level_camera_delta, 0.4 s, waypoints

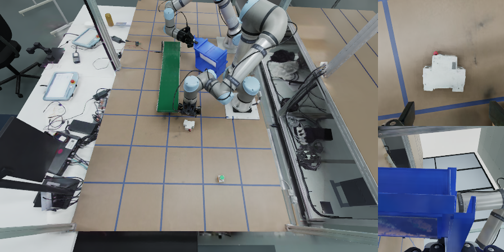R 91 801 1166, 77 -4 -63, -9 -99 -5, 14. L 39 919 583, 0 100 0, -99 0 16, 88. Camera 1035, 4 88 48, 100 -4 0

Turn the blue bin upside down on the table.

R501514500510500489486 L500500500500500500500
